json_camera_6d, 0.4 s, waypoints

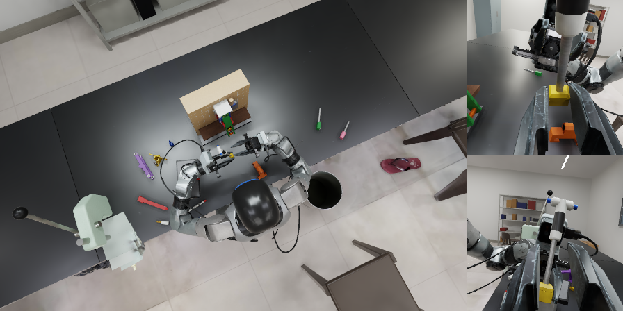R 4 -18 977, -86 27 -44, -36 -93 12, 23. L -9 3 1021, 92 -39 -2, 35 87 -35, 17. Camera 1189, -1 -22 -98
{"right": {"position": [0.004, -0.018, 0.977], "rotation": [0.374, -0.262, -0.890, -0.356, -0.926, 0.123], "gripper": 0.023}, "left": {"position": [-0.009, 0.003, 1.021], "rotation": [-0.154, -0.320, -0.935, 0.355, 0.865, -0.355], "gripper": 0.017}}

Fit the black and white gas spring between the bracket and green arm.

{"right": {"position": [0.006, -0.027, 0.978], "rotation": [0.412, 0.185, -0.892, -0.288, -0.903, -0.320], "gripper": 0.029}, "left": {"position": [-0.008, 0.004, 1.020], "rotation": [-0.158, -0.345, -0.925, 0.340, 0.861, -0.379], "gripper": 0.001}}
